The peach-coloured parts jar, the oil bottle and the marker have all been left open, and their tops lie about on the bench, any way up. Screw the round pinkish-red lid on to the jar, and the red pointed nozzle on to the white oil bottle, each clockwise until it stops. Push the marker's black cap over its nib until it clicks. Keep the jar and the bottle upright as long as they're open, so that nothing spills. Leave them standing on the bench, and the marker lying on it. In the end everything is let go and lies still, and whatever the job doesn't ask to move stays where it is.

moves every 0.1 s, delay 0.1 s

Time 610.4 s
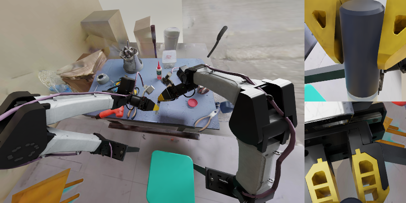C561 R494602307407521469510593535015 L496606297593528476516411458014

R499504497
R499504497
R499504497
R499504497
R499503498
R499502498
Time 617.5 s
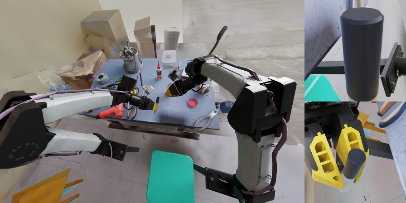C561 R506603313411536472521587545076 L494611300588544482535414464014

R536526493509491470500 L482525520501492530490
R537524494510491470500 L481524520501494530490
R538521495511491470500 L481524519502495531490
R539519496512492469500 L481523518502496531490
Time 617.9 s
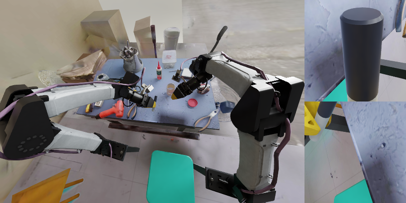C561 R517612314424559472538575555076 L490617306575565487559426468014

R540515497513492470500 L480522517502498532490
R541512498515492470500 L479521516502499532490
R542511499515492470500 L479520516502501532490
R542512501515492470500 L477520515503501532490
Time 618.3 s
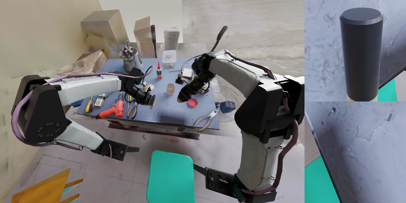C561 R527619314443579476552557564076 L486624312554583489578445470014

R542513502515492470500 L477519514502503532490
R543513503515492470500 L476518514502504532490
R544511504515492470500 L476517513502505531490
R543509507516492470500 L476516512502505530490
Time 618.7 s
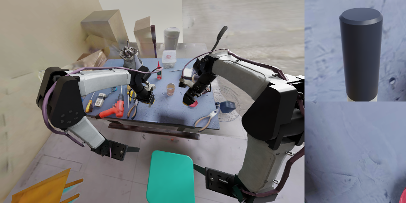C561 R538625315466593484559535573076 L483630318530595489589468467014

R533503506513494477500 L479510506501504523490
R530501506512495479500 L482508505501504520490
R527500505511495480500 L483506504501504517490
R526500503510495481500 L486506505501504515490
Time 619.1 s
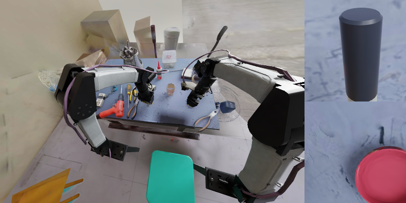C561 R547629317485599493560515579076 L479635320511599489592486465014

R520496503509496484500 L488504503501503512490
R513493502507497489500 L490505502501503510490
R508490501505497492500 L492505501501503509490
R506489499504497494500 L493507502501503508490
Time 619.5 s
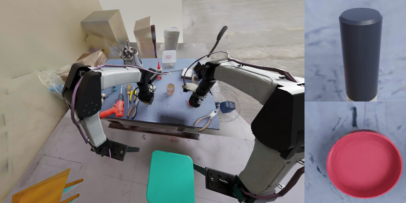C561 R552632319495600498559504580076 L477638321503599489593493463014

R504489497503498494500 L494507502501502508490
R504489496502498495500 L495506503501502506490
R503490497502499496500 L496506503501502505490
R502495496500499497500 L497505504502502504490
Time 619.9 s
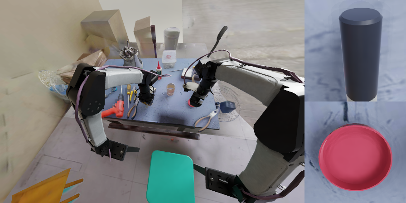C561 R553630319498600501559501581076 L476640321499599488592496462014

R500500495 L497503504502502504490
R499503495 L496501503502502504490
R498502496 L496501501501501504490
R498502498 L496500501501501504490
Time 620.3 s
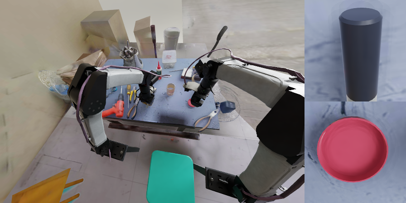C561 R554628319500600502558498581076 L477641322499599489592496462014

R499502499 L495500501501501504490
R499502500 L495500500501501504490
L496500500500501504490
L497500500500501503490
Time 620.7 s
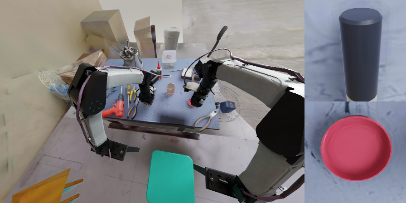C561 R554628318501600501558499582076 L476642322498599490592498461014

R499502501 L498500499
L498498499
L499499499
hold
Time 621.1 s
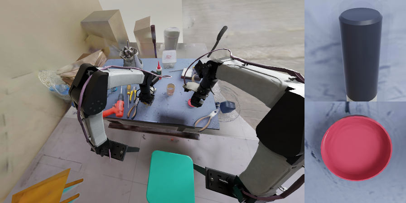C561 R554628318501600501558499582076 L476642322496599490592500461014

hold
hold
hold
hold
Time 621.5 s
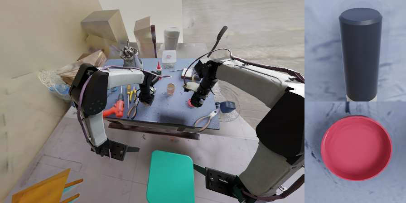C561 R554628318501600501558499582076 L476642322495599489592500461014

R498508502
R496515504
R494521506
R494524507
R495523506
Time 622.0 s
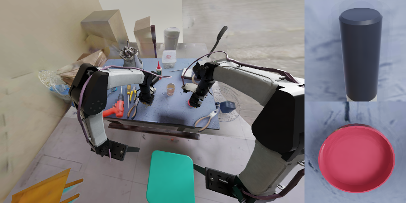C561 R553631319501600500557499582076 L475642322495599489592500461014

R497519504
R498516502
R498514501
R499514500
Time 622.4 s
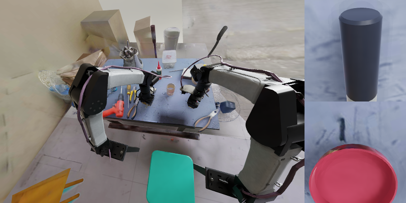C561 R552637320501600501557499582076 L475642322495599489592500461014

R499514500
R499514500
R499514500
R499511499
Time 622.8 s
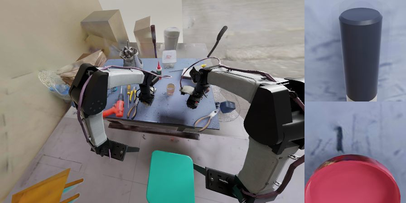C561 R551640321501600501557499582076 L475642322495599489592500461014

R499508498
R500506498
R500505498
R500505497
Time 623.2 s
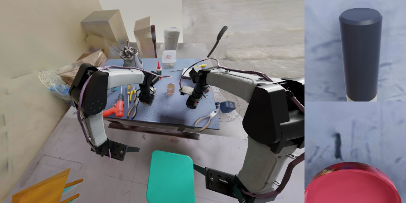C561 R551642321501600501557499582076 L475642322495599489592500461014

R500504498
R500502499
hold
hold
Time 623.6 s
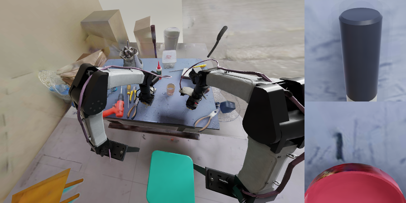C561 R551642321501600501558499582076 L475642322495599489592500461014

hold
hold
R500501499500500500480 L500499501500500500523
R500500499500500500480 L500499501500500500523
R500500500500500500488 L500500500500500500518
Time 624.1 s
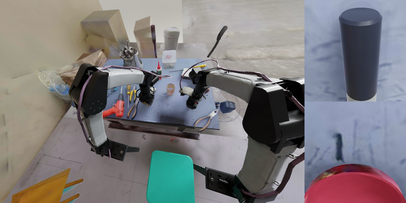C561 R551643321501600501558499582069 L476642322495599489592500461017

L499500499
hold
hold
R500499500500500500506
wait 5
R499491500501499502500 L499491500
R497482499502499503500 L500481500
R492476498504498509500 L503472501501496495500
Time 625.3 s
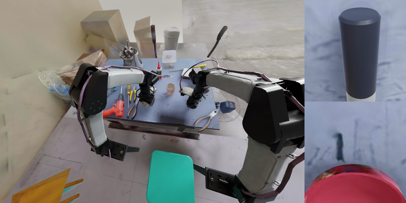C561 R551643320501600501558499582061 L475641321495599489592500461035

R487469496506497514500 L506465502504492490500
R482463495510496519500 L508465500506488484540
R479461499514495523500 L509468499506484480540
R477462501516494525500 L510477498505482478526
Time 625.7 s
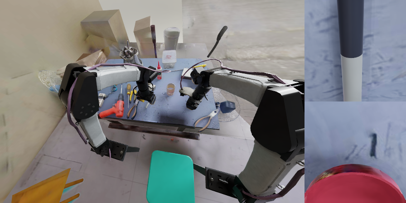C561 R548639317491600501556504582061 L477633321501600491593496463054

R477464504517494527500 L514482501504481476505
R476464505517494527500 L517484503504482474500
R475464505517494528500 L519483504505482473500
R474462505518494528500 L520481505505483471500
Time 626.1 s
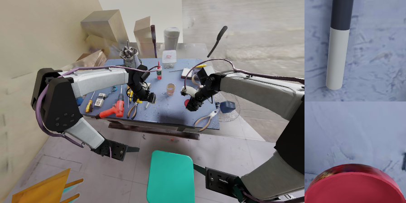C561 R541632314468594509552510585061 L477628318521598495595479478079

R473460505519494528500 L521479506505484470500
R473459505519493528500 L522478507504486469500
R474458506520493529500 L523476508504487469500
R475457505520494529500 L523475507503489468500
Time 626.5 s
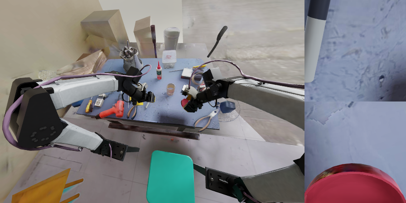C561 R533625311443580517545514588061 L479624316545589503589455494079

R475456504520494529500 L523473507503490467500
R475454504520495529500 L522471506503492466500
R475452504520495530500 L522469506503493466500
R476452503520495530500 L522466505503496465500
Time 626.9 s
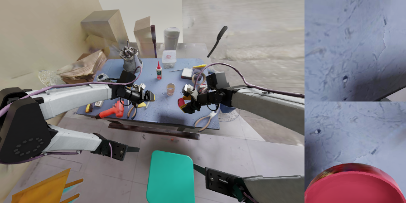C561 R527619309426564521538514591061 L482622315564577507577436503079

R476451503521495530500 L522464505503498465500
R476449503521494529500 L522461504503501464500
R477447503522494529500 L521459503503503464500
R477447502522494526500 L520457501504506465500
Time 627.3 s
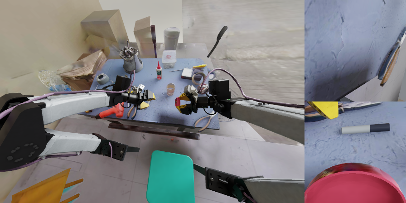C561 R521614308412540525534516593061 L486618314581557510556418509079

R479452500520494523500 L519456500504509465500
R483459501517495519500 L518458497504513467500
R486466501515497516500 L517460495504516469500
R486471501513498513500 L514460493506517473500
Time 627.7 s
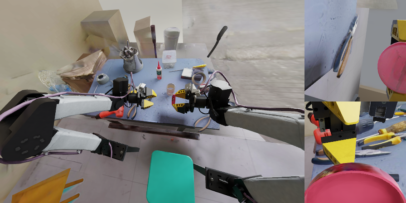C561 R514604308405517525527511596061 L491611313595531505531405510079

R485474501512499510500 L512461491507517476500
R489478502510499507500 L507467491508513483500
R495482502508500505500 L506472490508512486500
R500485504507502503500 L506475491508511489500
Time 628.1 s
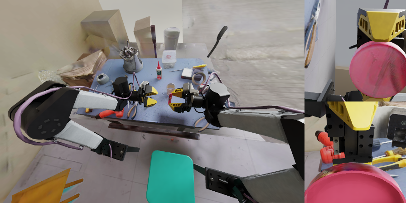C561 R509600307403505522523508597061 L495603312599510493510401508079

R500488504506502502500 L506481492507510491500
R500489504506502502500 L507483494507509493500
R500490504506502501500 L508484495507507494500
R501491503505502501500 L509485496507506494500
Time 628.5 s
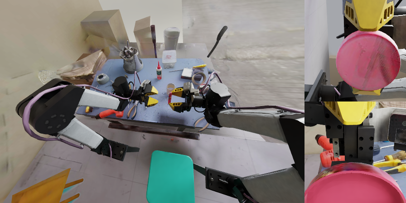C561 R509598307403504522523507597061 L496600311599504486505400506079

R501494503504502501500 L510488495506505495500
R500495502503501501500 L508490497505504495500
R500497502 L505490498505503496500
L502491500506502496500
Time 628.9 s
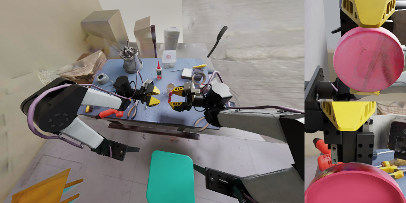C561 R509597308403502523523503597061 L499599309598503482504400505079

L502491500506502496500
L502491500506502496500
L501492500506502497500
L501493500505501497500
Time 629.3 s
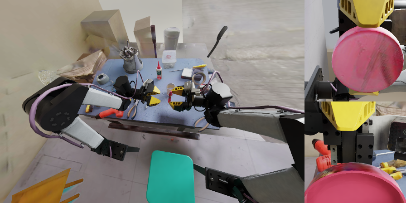C561 R509596308403501524524503597061 L499598310598502481502400503079

L501495499504501498500
L500497499503501499500
hold
hold
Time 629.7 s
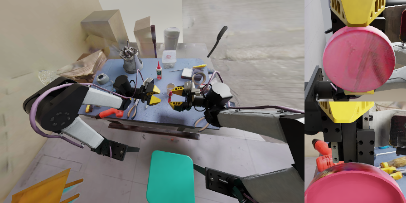C561 R509596308403501524524503597061 L499597309598500480501400500079

hold
hold
hold
hold
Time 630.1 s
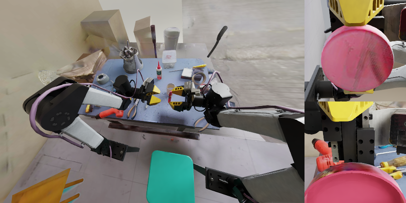C561 R509597308403501524524503597061 L499597309598500480500400499079

hold
hold
hold
hold
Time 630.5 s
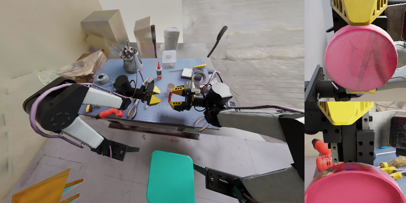C561 R509597308403501524524503597061 L499597309598501480501400500079

L500498500
L511498500
L519498500
L520499500
L519503501
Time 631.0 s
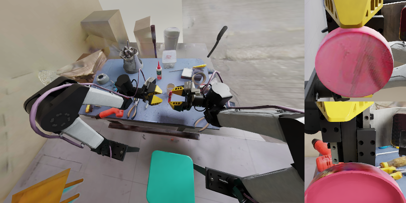C561 R509597308403501524524503597061 L503595308597500477500400498079

L516507503497497501500
L516509504497497501500
L514509504497497501500
L511507504497497501500
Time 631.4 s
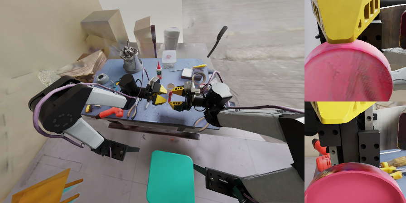C561 R509597308403501524524503597061 L507595308597500477499400497079

L510506503497497501500
L511506502497498501500
L511507502497498501500
L510507502497498501500
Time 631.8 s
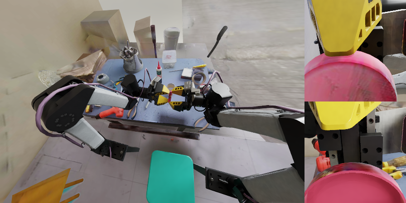C561 R509597308403501524524503597061 L510595308598500478499400497079

L509506501497498501500
R499498499 L508506501497498501500
R499498499 L507506501497499501500
R499498499 L507505501497499501500
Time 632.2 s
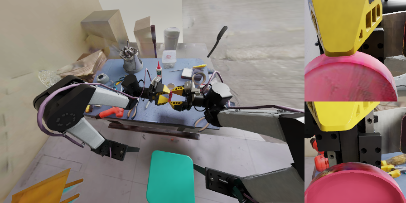C561 R510597309403502525525504597061 L510595308598500479499400497079

R499498499 L507505500
R498498498 L506505500
R498497498 L505504500
R498497498 L502502500
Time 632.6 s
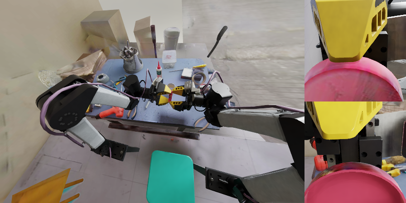C561 R509597308403502524524504597061 L513596308598500479500400500079

R503498501 L496499504
R504499502 L495499505
R504499501 L495498503
R503500501 L496499501
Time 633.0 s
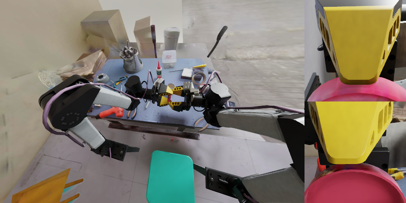C561 R508597308403501523523503597061 L513597308598501479501400500079

R502500500 L498499499
R502500501 L499499498
R502500501 L499500498
L499500498
L499500498
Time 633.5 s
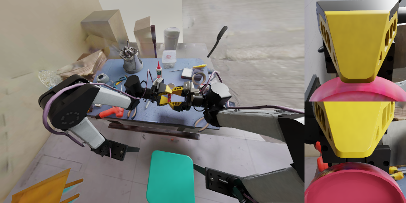C561 R509597308403501523523503597061 L513597308598500480500400500079

L499500498
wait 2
L498500499500500500494
L497501500500500500494
L497501501500500500491
L497500502501500500494
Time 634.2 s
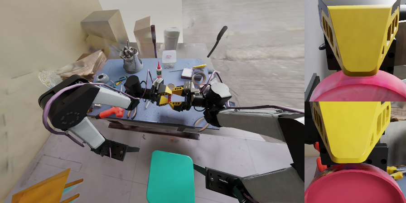C561 R509597308403501523523503597061 L513597308598500480501400500074

L498500501
hold
hold
hold
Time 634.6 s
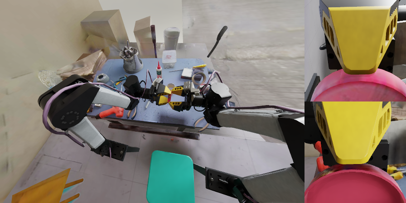C561 R509597308403501523523503597061 L512597308598500480500400500069

L500500500500500500489
L500500500500500500489
L500500500500500500494
hold
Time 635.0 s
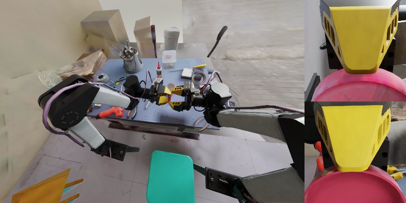C561 R509597308403501523523503597061 L512597308598500480501400500061

hold
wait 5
R500500499500500499517
R500500500500500499517
R500500500500500500511
